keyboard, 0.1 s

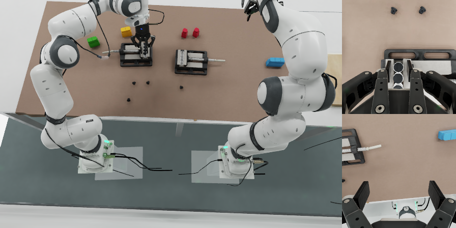R 407 824 717, 1 100 -8, 99 -2 -16, 88. L -145 1091 734, 1 88 -48, -100 0 -3, 31. Camera 1177, 1 95 31, 100 -1 0

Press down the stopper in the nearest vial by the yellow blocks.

L> s1 x1
